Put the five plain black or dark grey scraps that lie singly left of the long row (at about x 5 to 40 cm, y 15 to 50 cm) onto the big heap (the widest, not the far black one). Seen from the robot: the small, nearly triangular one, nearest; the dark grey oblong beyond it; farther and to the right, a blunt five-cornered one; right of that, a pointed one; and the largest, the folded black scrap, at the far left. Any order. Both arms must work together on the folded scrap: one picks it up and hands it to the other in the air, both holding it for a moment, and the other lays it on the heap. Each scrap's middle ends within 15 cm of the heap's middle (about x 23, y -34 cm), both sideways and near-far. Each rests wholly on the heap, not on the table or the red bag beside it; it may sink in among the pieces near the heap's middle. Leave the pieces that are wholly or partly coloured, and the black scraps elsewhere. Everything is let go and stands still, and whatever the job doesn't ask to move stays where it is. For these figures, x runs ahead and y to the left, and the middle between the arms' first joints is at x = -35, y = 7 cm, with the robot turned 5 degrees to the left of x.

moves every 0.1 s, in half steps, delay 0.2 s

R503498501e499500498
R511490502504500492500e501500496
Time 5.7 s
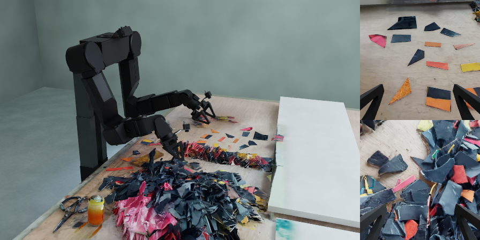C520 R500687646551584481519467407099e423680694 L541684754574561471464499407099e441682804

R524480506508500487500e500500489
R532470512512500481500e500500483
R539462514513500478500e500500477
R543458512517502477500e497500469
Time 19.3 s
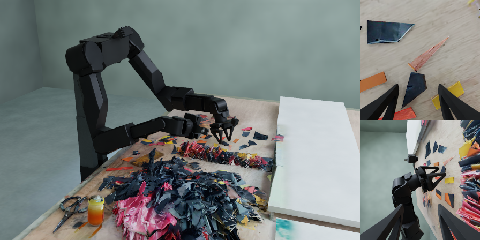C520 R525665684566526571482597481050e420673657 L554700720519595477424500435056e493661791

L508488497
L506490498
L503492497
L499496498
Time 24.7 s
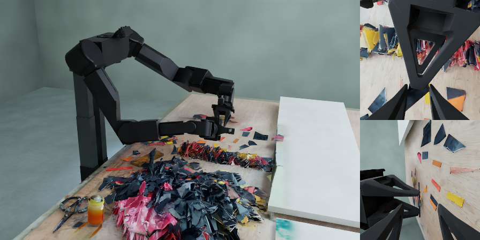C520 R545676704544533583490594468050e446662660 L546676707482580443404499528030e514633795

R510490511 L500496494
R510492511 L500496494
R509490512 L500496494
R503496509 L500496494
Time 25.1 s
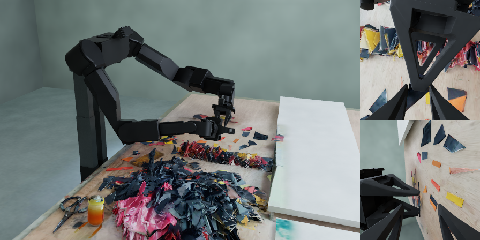C520 R546675704544534583490594468050e447662660 L547676707482580443404499528030e514632794

R501502504 L500496494
L501496496
hold
hold
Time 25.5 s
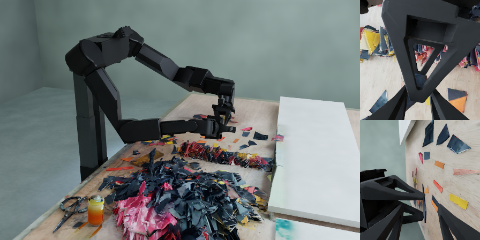C520 R547675706543533584490594468050e448662660 L547676706482580443404499529030e514632794

hold
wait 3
R498498501500498500460
R500498500500498500460
R500500500500500500464
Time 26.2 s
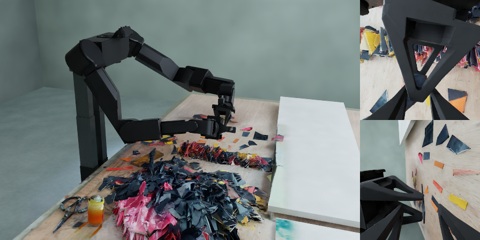C520 R547675705543533584490594468043e448662660 L547676706482580443404499529030e514632793

R500502500500500500484
hold
hold
hold
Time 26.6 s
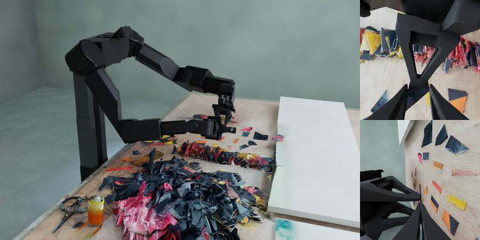C520 R547675705543534584490594467001e448661660 L547675706483580443404500529030e514632793

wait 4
L500500500500500500518
L500500500500500500518
L500500500500500500516
hold
hold
hold
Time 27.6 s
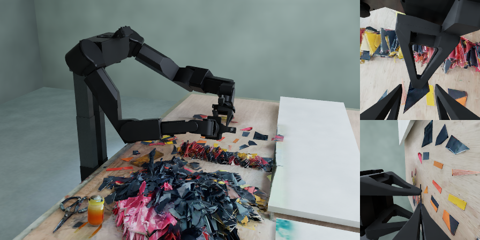C520 R547675705543534584490594467001e448661660 L547675706482580443404500529047e514632793

hold
L502494506500492500533
L505488509501486502533
R493492488 L503480520501478502520
R489486474 L514480533503468501500
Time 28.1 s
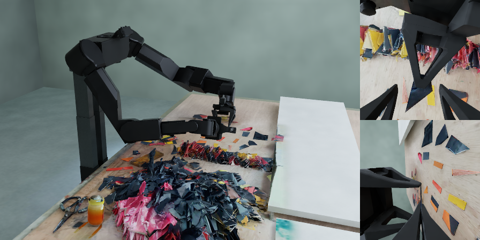C520 R547675705543534584490594467001e448661660 L548675705484580443403499525067e514633794

R481476447498504501500 L519480546502470499500
R475476424496510501500 L523478547500470500500
R480486428496512499500 L516484532499482498500
R478492433496512501500 L513492529499486498500
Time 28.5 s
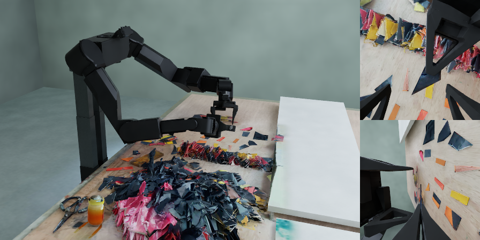C520 R545672703542534584489594467001e447661658 L551671710496582442400497504079e512635801

R476492434498512505500e465496457 L517500530501482502500
R471484421497514503500e461494450 L522502539503478501500
R477494425491512503500 L519504534502484499500
R479494435495512504500 L517504530502486499500
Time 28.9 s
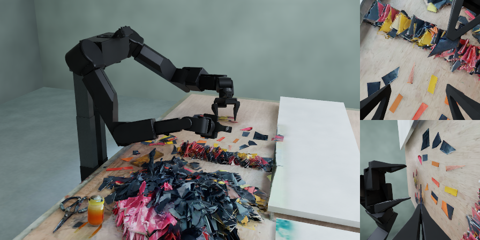C520 R542669692547536580484593468001e442661652 L554670715503581442400497491079e510637806

R476494434498512505500 L520506531502482499500
R471490421495514504500 L525508540502478499500
R478496427494514502500 L519508534502484499500
R477496432494512502500 L518508532502484499500
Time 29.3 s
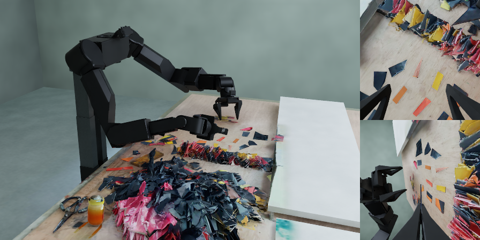C520 R539668680552540575479592466001e437660646 L558670719510582444402497479079e509638809

R476496432496512506500 L522508530502482499500
R473494418496516506500 L524510538503480501500
R478494427495514504500 L518510532503484501500
R476496432497512503500e467484463 L519510529502484499500
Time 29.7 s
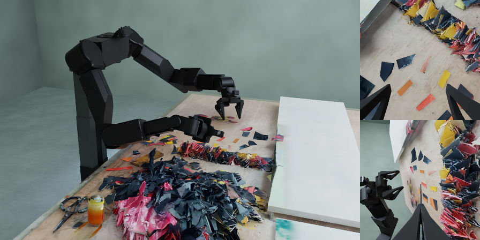C520 R535667669556544570473590466001e432659641 L562671724516583446405497468079e507639811

R476498432497512503500e467482461 L520514531504480499500
R469502409492516507500 L524516538504478501500
R476504432494512506500 L515510531503486501500
R478500440495510504500 L520510531502484499500
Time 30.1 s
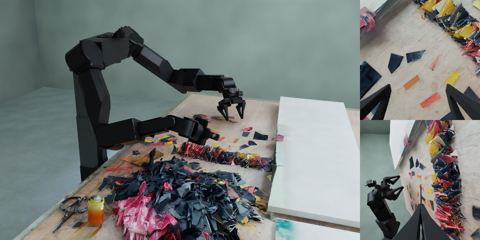C520 R532665657561546565468589467001e428656635 L566674728522584450410497456079e506640812

R476500432496512506500 L524516536502480499500
R469500409494518506500 L522522539503478501500
R475500426496514506500 L515516531503484501500
R476504432498512505500 L517516530503484501500
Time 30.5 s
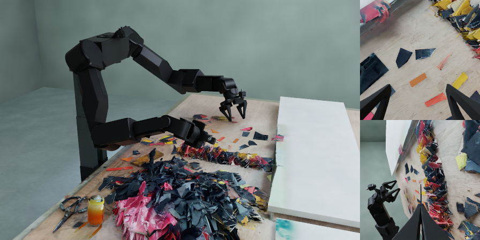C520 R529665646564550559463587466001e424654631 L570675732527584453416497446079e505642813

R476506428496514506500 L523518534503480501500
R470506406495518508500 L524524536503476501500
R474506422496514508500 L517522530503484501500
R478506427498514507500 L514524527503484503500
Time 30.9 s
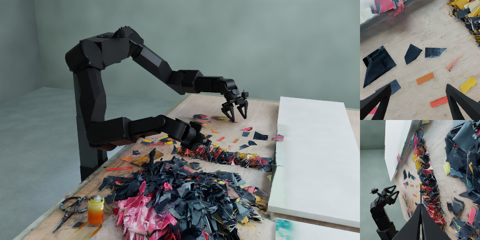C520 R526664635566552553459585467001e421652628 L573677736533584457423498436079e504643814

R478504423496514506500 L521524529503480501500
R472504404495518508500 L521528529503478501500
R478498421496516506500 L511526519501484504500
R481494424495514504500 L511526517501486504500
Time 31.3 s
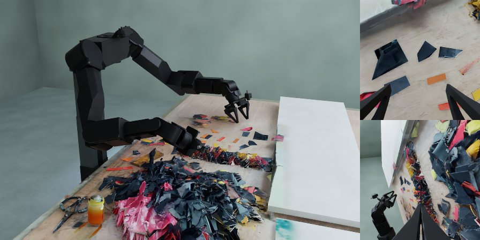C520 R522666624568556548453583469001e417649625 L577680741538585463432499427079e503644814

R482494421495514504500 L516526522501480502500
R475498403494518506500 L520532527503476501500
R478494421495516504500 L509528518501486504500
R479496425495514504500 L508530516501486504500
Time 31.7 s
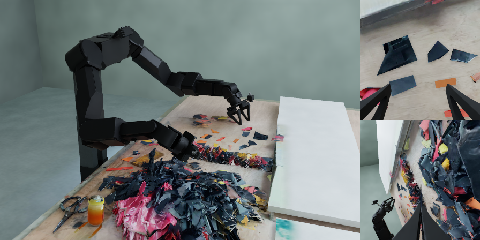C520 R519668613569560541448580471001e415646622 L581684744542585469441499419079e503645812

R480502422495514504500e490472478 L514530522501480502500
R475504403496520506500 L515538524503476503500
R474500422496514506500 L506532517503484503500
R480508433497510503500 L504532511501490504500
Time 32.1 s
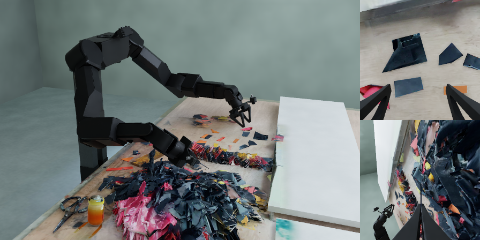C520 R517669603570562535444579473001e414643619 L583687747545585473450499414079e502646811

R483514436497508503500 L507532514501492502500
R477518432498510505500 L509534518501490502500
R477512436497510503500 L506530517503490501500
R478508446497508503500 L503526514503492503500
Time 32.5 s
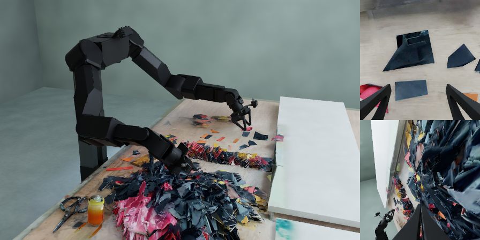C520 R514672590571564530441577476001e414640617 L585692749546586478458499409079e502648808

R485500463499506503500 L498520507
R488502468 L500516506
R490504472 L501514508
R488508472 L500516506
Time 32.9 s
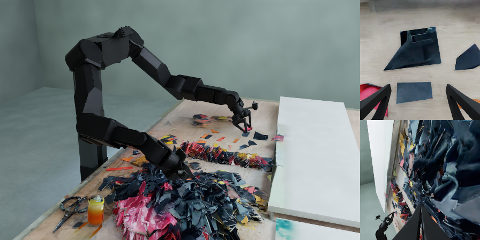C520 R513674585571565528439576477001e415638616 L586695750546586480461500408079e502648807

R489510476 L500516506
R492508477 L499516504
R492508477 L499514504
R490510478 L498514505
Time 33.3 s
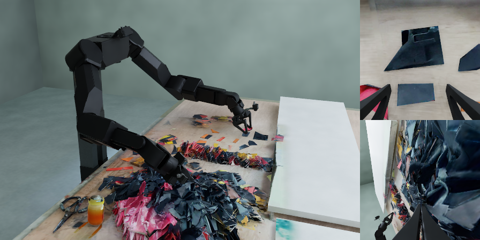C520 R512676582571565527440576477001e415638616 L587697751547586481462500408079e502648807

R491508482 L498512505
R490506484 L497510503
R491504486 L497510503
R491504488 L497510503
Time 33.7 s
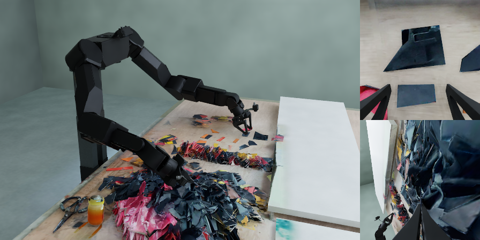C520 R511677580572564527440577477001e416637616 L587698751547586481462500408079e502648806

R491504488 L497510503
R490504489 L498508505
R492504490 L498506505
R494504496 L497506503
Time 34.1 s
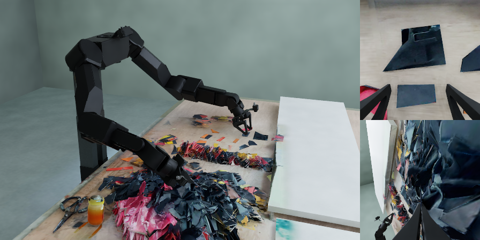C520 R511677580572564527440577477001e416637616 L587698751547586481462500408079e502648806

R494504496
R495502498
R497502497
hold
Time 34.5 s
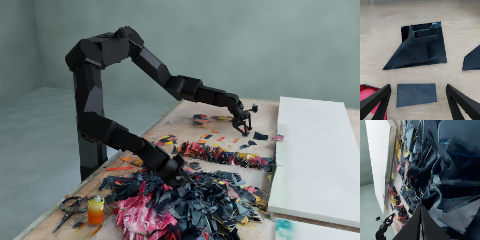C520 R511677580572565526440576477001e416636616 L586699751546587481462500408079e502649806

R497502497
R497502497
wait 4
R497500499500500500514 L498502505500502500495
R497500499500500500514 L493506511500502500495
R500498500500500500511 L495510510
R506492504 L499510509
R506492506 L503504508
R506494506 L504504505
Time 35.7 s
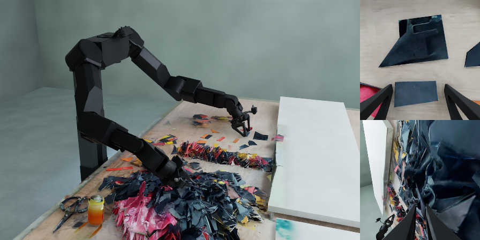C520 R510678579571566526438575478013e416636615 L585701751546587481461500408074e501650807

R506496504 L500508506
R504498505 L498510507
R504498505 L496514508
R504498505 L492520507
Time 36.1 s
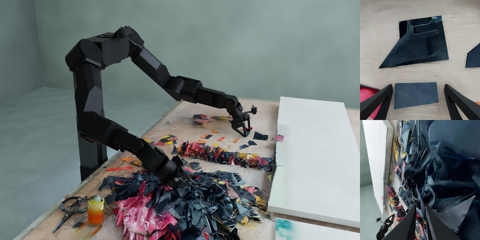C520 R510678579571566526438575478013e416636615 L585701751546586480461500408074e501650807

R503500503 L489524510
L487524511
L487524511
L489524510
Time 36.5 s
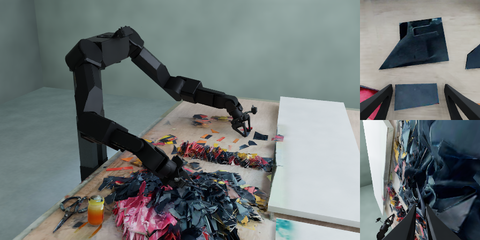C520 R510678579571566526438576478013e416636615 L586701751548586480461500408074e501650807

L487524511
L487524511
L487524511
L487524511
L487524511
R491490499500500500518 L487524511
R484482497500500500519 L487524511505500502500
R478470510498500501530 L487524511505500502460
R471456515497502499521 L489522510505500502460
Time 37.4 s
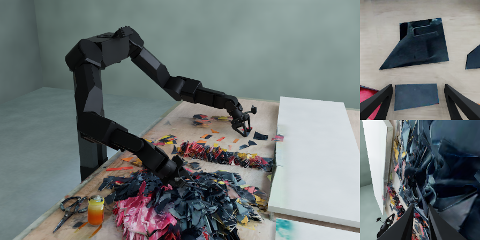C520 R510678579570566526438575478025e415636615 L586701751548585480461500408074e500650807

R483452540496496495512 L490522514504498505460
R497456563498492494500 L490522512504498505460
R506468557498492494500 L490522514504498505460
R511476560498488494500 L490522512504500505460
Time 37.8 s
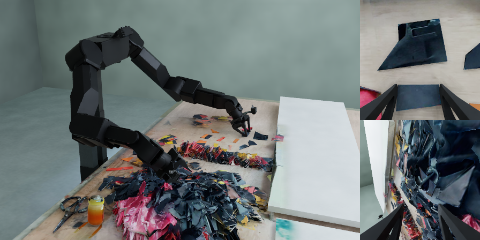C520 R506673583570566526437575479050e409638615 L586701751549585479460500408059e500650807

R514480567502488493500 L490520512
R511486560502490493500 L490522512
R515492565502488495500 L490504512
R521494575504488494500 L490486512
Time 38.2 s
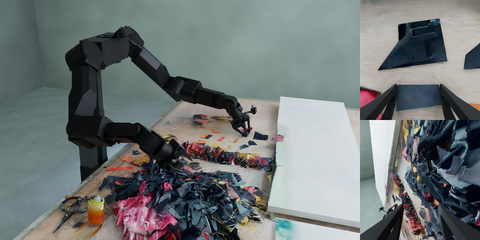C520 R507668595570564530441577475050e405641616 L586701751549585479460500408059e500650807

R520496567504488494500 L493482511
R521498571504486494500 L499474504
R521500571504488494500 L502468499
R518500568502488495500 L504466492
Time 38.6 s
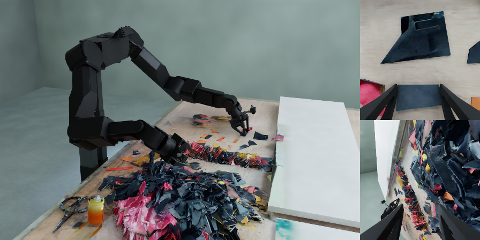C520 R510667605570561536445579473050e406644619 L584701753545587482462501408059e500650808

R521506575505486496500 L499458485496508495490
R522506577505488496500 L493450481495514493490
R520502567505490496500 L494452483495512493490
R520504574504486494500 L487458477494520496490
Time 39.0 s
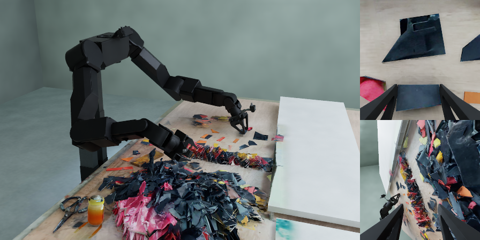C520 R513666615570559541449581470050e407647621 L583699752545587481460501408059e500650809

R522504573502486495500 L478462468492530496490
R519506565503488497500 L486464478494524494490
R521506571505488496500 L484466478494524494490
R524504572504488494500 L476470468492530496490
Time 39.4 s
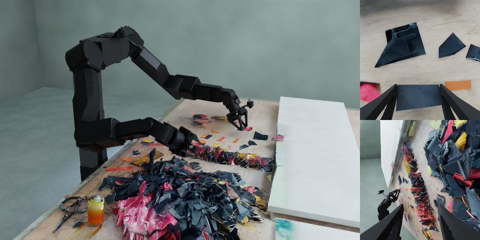C520 R517667628568555548454583469050e411650624 L580691747543585471447499415059e500649812

R521502565502488495500 L480472473494524496490
R523502570503488497500 L480472475494522494490
R525500570502488495500 L475470466492530495490
R523498564504488494500 L480474473494524496490
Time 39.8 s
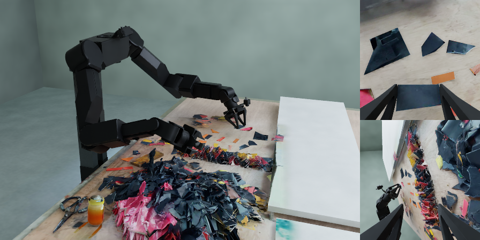C520 R521668639566553554458585468050e415654628 L576688743539583461433496425059e499648815

R527498569504488494500 L482476473494524496490
R529496568502488493500 L477470466491530493490
R528494560502488493500 L484474474494522494490
R529494564502488493500 L486470473494522496490
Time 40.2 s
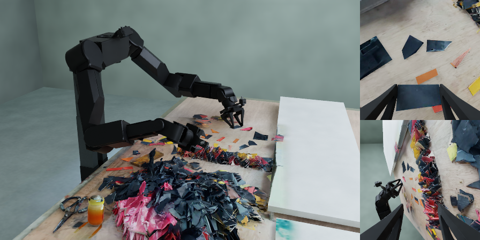C520 R524670651563550560463587467050e418656631 L570687737531581450421494439059e500647816

R533496561502490493500 L481464464492530495490
R529496557502490495500 L490466472494524494490
R531500561503490497500 L490472474494522494490
R532504559502490495500 L483478470492526495490e511490490
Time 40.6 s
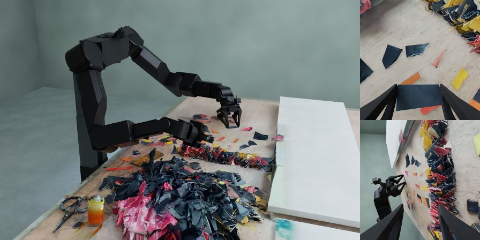C520 R528669661561546564469589466050e422658635 L565684731524578442412493454059e500646816

R530502553503490497500 L486478473494522496490
R530504559503490497500 L488474468492522496490
R534504560502490495500 L482470456490528495490
R530502553503492497500 L486472461492522496490
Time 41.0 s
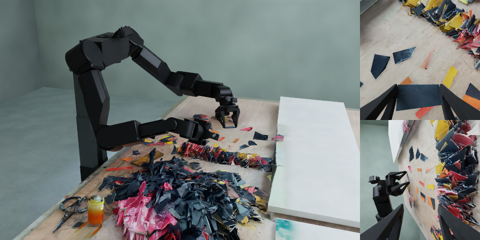C520 R532671673557543570474590466050e428660640 L561683728516576437405493468059e502645815

R530504559503490497500 L484478461492524496490
R532506559502488495500 L479478459492530495490
R529506551503492497500 L487480464494522496490
R531508557503492497500 L486478461494522496490
